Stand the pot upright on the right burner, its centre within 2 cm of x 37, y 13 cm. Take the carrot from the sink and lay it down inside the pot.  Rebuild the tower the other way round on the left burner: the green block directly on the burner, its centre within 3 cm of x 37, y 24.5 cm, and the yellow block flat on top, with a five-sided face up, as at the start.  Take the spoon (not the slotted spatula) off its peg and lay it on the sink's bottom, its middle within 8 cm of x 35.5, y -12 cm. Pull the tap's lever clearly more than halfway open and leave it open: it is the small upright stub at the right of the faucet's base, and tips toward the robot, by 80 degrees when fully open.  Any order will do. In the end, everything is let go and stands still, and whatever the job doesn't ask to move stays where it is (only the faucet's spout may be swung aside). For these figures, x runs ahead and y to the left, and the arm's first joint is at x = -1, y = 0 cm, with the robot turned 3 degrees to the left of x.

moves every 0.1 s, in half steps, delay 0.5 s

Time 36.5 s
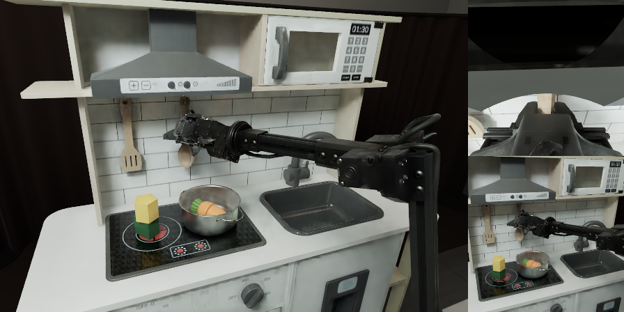C522 R479552399469536588405499468017

R501494494
R499494493
R499494493
R500496496
R500498496
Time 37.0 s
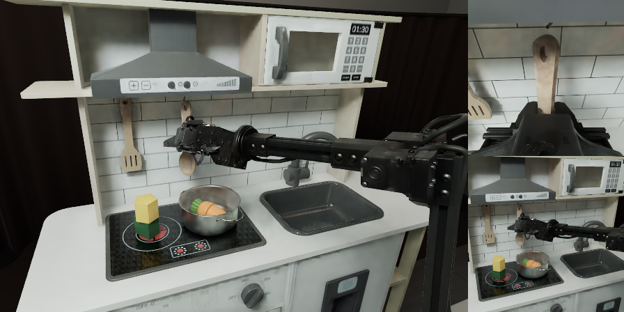C522 R481552393469537588405499468017

hold
hold
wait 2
R524502496489510504490
R548504492476520509490
R579506482461534517490
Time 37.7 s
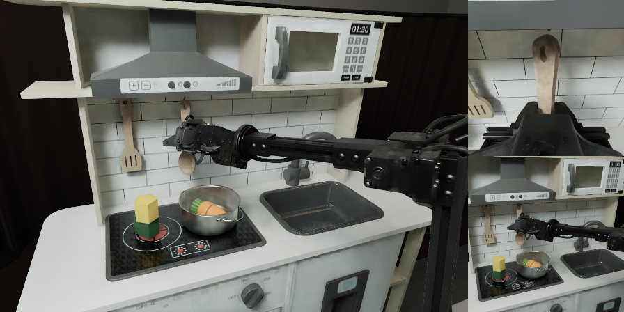C522 R481552393469536588405499468017

R596504474452542522490
R607500488449546525490
R606498499449548529490
R606514514445552527490
R603526526444552525490
R603540530444550525490
R604550533442550524490
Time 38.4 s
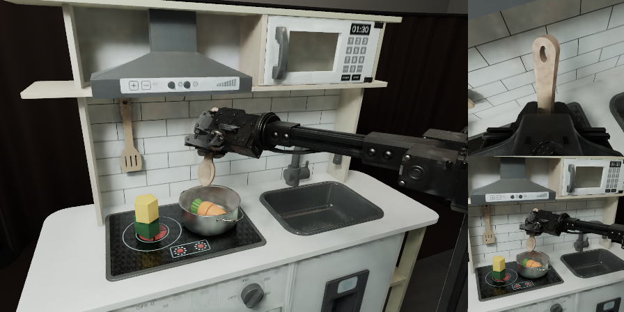C522 R495555387484561578402482495017

R606562534442554524490
R606570534442556524490
R605580529441554523490
R603588530442552524490
R586598525456540519490
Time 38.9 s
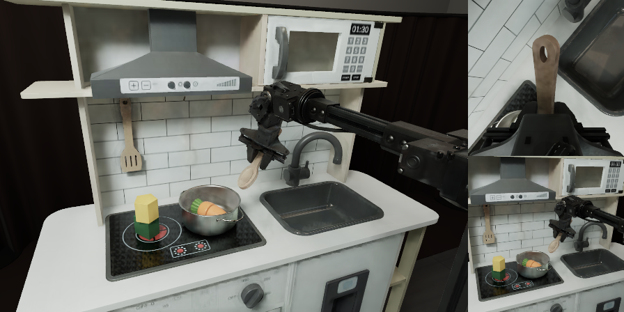C522 R519560388493591542417472548017

R567606518469526514490
R541600511483514508490
R527594508494506504490
R515574505
R512556503
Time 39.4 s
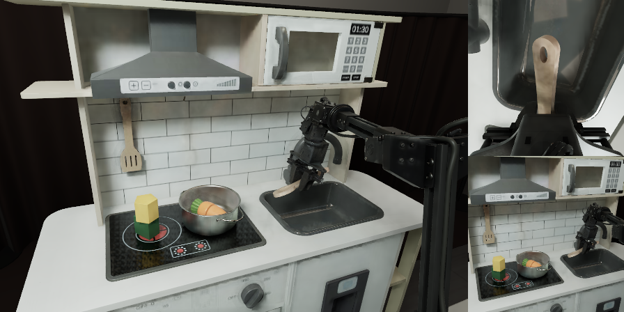C522 R542577394483598498449493586017

R507542503
R505536504
R505524504501504503516
R505512503501504503516
R505508504501502503511
